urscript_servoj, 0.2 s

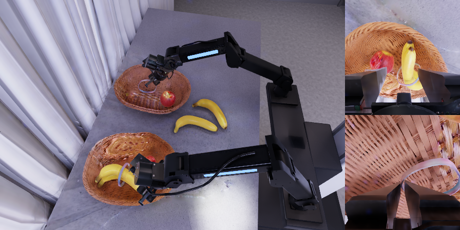R joints 3 156 136 -46 20 35, 606 -274 42, 40 -30 -87, 59 80 -1, 5. L joints 6 127 108 -51 15 34, 511 272 150, 36 -20 -91, 48 88 0, 55. Camera 407 532 958, 7 -55 -83, -99 -13 0
servoj([0.0479, 2.7282, 2.3776, -0.8072, 0.3431, 0.6077]) # right
rq_move(240) # right
servoj([0.1115, 2.2206, 1.8872, -0.8896, 0.2579, 0.5853]) # left
rq_move(87) # left

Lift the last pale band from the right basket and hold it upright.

servoj([0.0496, 2.6899, 2.4294, -0.8803, 0.3452, 0.6101]) # right
rq_move(255) # right
rq_move(84) # left
